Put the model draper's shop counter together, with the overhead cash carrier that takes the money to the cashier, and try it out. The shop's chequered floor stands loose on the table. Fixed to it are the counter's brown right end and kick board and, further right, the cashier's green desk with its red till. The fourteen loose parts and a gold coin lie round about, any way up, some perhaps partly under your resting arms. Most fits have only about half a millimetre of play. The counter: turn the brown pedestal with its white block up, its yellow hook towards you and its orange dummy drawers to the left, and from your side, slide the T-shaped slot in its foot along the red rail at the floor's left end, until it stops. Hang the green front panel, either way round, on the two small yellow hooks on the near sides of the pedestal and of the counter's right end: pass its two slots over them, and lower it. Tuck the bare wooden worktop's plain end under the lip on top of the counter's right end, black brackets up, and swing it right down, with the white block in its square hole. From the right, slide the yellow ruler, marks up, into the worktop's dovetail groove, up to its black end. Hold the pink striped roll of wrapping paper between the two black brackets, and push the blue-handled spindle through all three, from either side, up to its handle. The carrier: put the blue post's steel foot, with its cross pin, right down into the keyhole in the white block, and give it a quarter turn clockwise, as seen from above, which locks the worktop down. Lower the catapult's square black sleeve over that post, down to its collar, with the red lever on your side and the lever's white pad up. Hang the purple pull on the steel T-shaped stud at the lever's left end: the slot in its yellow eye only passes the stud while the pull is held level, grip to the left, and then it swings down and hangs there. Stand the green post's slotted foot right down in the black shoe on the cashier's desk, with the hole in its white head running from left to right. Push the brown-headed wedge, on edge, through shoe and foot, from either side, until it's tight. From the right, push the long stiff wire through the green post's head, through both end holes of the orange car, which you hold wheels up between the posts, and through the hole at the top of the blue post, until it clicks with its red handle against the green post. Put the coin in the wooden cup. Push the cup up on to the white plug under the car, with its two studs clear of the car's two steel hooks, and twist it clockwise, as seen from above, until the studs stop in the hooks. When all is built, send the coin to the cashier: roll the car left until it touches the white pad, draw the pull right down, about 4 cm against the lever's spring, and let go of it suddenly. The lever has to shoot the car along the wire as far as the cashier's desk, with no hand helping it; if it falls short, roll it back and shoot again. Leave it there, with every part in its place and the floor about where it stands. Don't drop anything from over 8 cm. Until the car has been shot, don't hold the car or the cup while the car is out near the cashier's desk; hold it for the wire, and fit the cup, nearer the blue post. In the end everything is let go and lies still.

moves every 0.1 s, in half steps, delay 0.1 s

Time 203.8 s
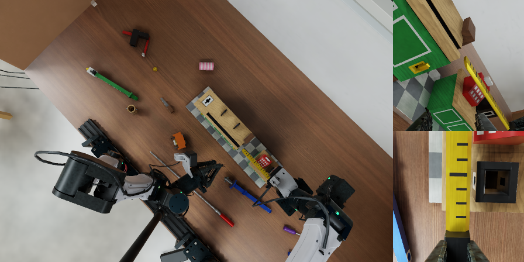C584 R564699226482596519574501567014 L512697246582520553540414470028

R476496503
R485498503
R491500504502500501490
R491500504
R491498504
R491498504
R491498504
R491498504
R491498504
R491500504
R491500504
R491500504
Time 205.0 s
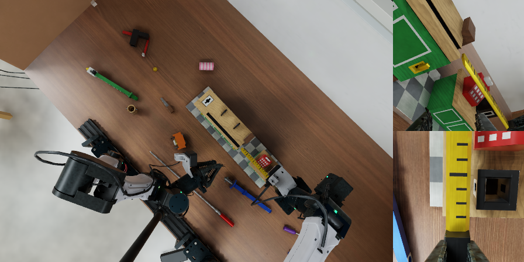C584 R563700227482596519575501567014 L512697246582520553540414470028

R492498502
R495496502
R497496501
R497496501
R499496502
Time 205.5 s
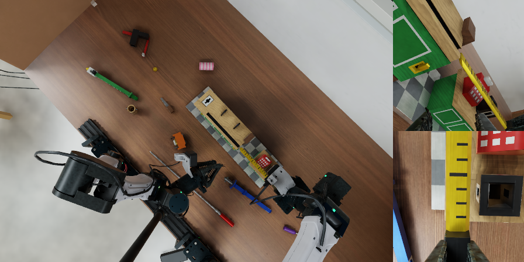C584 R563700227481596519575502567014 L512697246582520553540414470028

R499496502
R499496502
R500496500
R500496500
hold
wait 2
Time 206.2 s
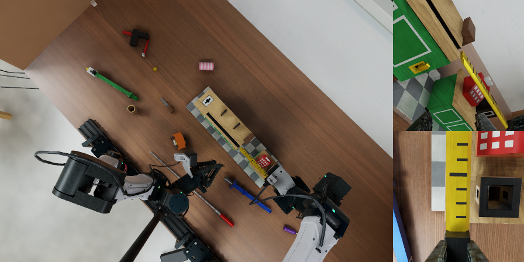C584 R562699227481596519575501567014 L512697245582520553540414470028

hold
R499500502
R497498505
R493500508
R493498508
R497500505
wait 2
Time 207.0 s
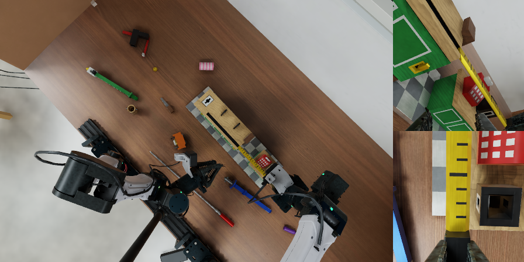C584 R561699228481596519574501567014 L512697245582520553540414470028

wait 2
R498500504
R497500505
R495500509
R493502510
R491502513
R489502512
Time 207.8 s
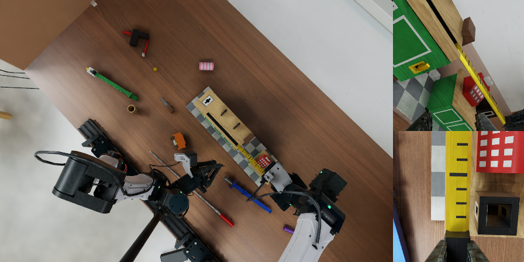C584 R560699230481596520574501567014 L512697245582520553540414470028

R490502510
R494502506
hold
hold
hold
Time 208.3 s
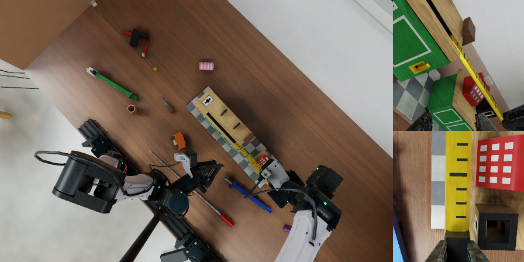C584 R558699232481596520574501567014 L512697245582520553540414470028

hold
R500502504502500501509
R501502512504500502500
R498502517504502505500
R496502520505502507500
R498502524507502508500
R501502523507502508500
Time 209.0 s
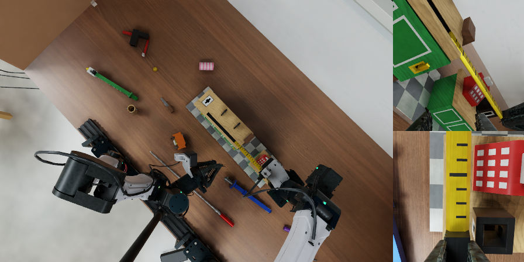C584 R558699233481596521575501566014 L512697245582520553540414470028

R497502526505502507500
R496504529503502504500
R492506532
R494506533
R496508528499504502500
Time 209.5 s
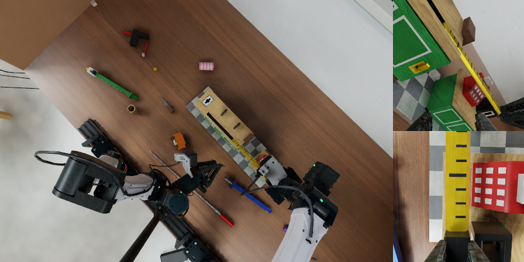C584 R556699235480595522575500566014 L512697245582520553540414470028

R499508527
R497508526
R496508529
R494508533
R495508531
